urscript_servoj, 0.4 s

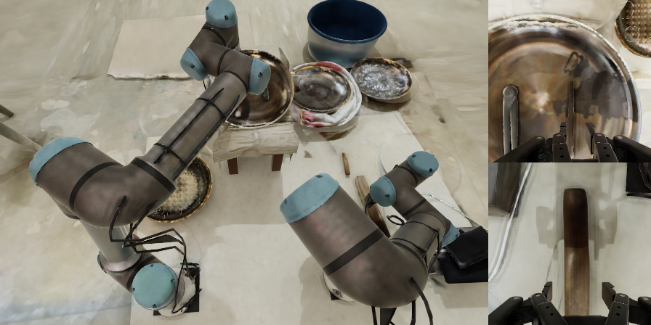R joints 28 -112 147 -126 -90 -65, 240 -478 66, 0 0 -100, -6 100 0, 70. L joints 53 -75 73 -104 -82 -37, 635 41 368, 30 -5 -95, -1 100 -6, 29. Camera -91 39 1000, 52 -2 -86, -7 -100 -2
servoj([0.4842, -1.9498, 2.5674, -2.1952, -1.5732, -1.1404]) # right
rq_move(52) # right
servoj([0.9237, -1.3167, 1.2745, -1.8072, -1.4324, -0.6373]) # left
rq_move(171) # left

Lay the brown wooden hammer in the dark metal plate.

servoj([0.4639, -1.8051, 2.6713, -2.4438, -1.5729, -1.1776]) # right
rq_move(64) # right
servoj([1.1702, -1.5751, 1.7949, -2.4275, -1.8889, -0.6398]) # left
rq_move(169) # left
